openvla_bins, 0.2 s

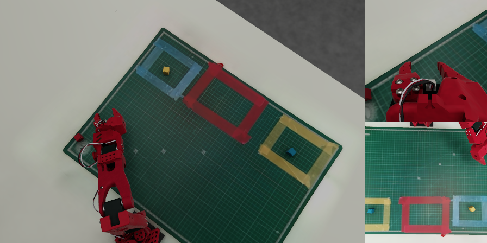R -197 -21 723, -22 -58 78, 95 -30 5, 35. Camera 749, 0 -20 -98

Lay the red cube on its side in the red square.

105 162 120 104 132 95 80
